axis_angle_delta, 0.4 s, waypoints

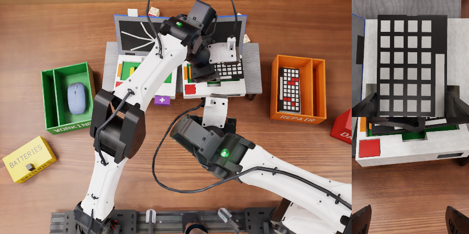R 260 -57 155, 69 -8 -72, -9 -100 1, 70. L 419 -79 131, 5 -51 -86, -100 -2 -4, 64. Camera 24 27 902, 31 1 -95, -2 -100 -2

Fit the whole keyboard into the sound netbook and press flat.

right rotation: -0.83 -0.32 0.45 0.2; gripper: 7.0
left position: -0.2 0.0 -1.0; rotation: -0.02 1.00 0.00 0.4; gripper: 2.3
